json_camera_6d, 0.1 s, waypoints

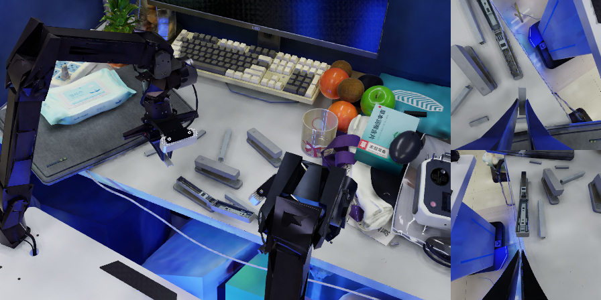R 76 155 1266, -59 14 79, 64 -52 57, 0. L -129 12 1374, 9 88 47, -87 30 -39, 11. Camera 1024, 0 -73 -69
{"right": {"position": [0.076, 0.155, 1.266], "rotation": [-0.491, -0.843, -0.219, 0.639, -0.520, 0.567], "gripper": 0.000}, "left": {"position": [-0.129, 0.012, 1.374], "rotation": [0.477, 0.370, -0.797, -0.874, 0.297, -0.385], "gripper": 0.011}}

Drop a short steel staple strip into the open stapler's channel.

{"right": {"position": [0.075, 0.154, 1.266], "rotation": [-0.491, -0.846, -0.209, 0.643, -0.514, 0.568], "gripper": 0.000}, "left": {"position": [-0.104, 0.027, 1.359], "rotation": [0.612, 0.237, -0.755, -0.780, 0.342, -0.525], "gripper": 0.007}}
